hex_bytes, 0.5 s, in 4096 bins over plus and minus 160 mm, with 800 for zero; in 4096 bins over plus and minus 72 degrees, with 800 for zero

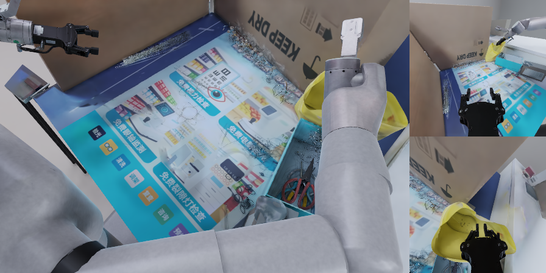R 394 582 499, 54 67 50, 84 -43 -33, 15. L -295 517 614, 92 34 19, 20 0 -98, 60. Camera 806, 0 85 53, 100 0 0

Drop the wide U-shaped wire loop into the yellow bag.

7FA7FD7FC7FF8017F6BE280080080080080080022D
